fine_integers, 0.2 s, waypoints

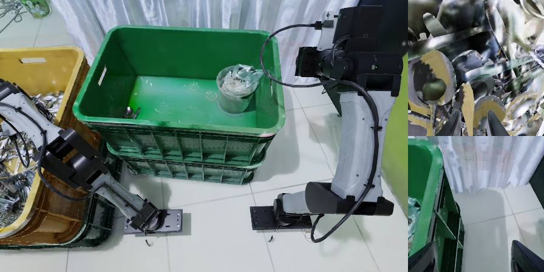R 330 -254 522, 78 -6 -62, -8 -100 0, 59. L 286 568 303, 23 23 -94, 85 42 31, 21. Camera -120 33 941, 48 0 -87, -3 -100 -2
33020,-25354,52155,27945,-1079,13493,5911,28573,56831,30261,15772,25761,4988,2130

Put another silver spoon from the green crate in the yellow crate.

33046,-25336,52148,28044,-941,13525,5994,28578,55924,36914,16718,24420,6763,2226
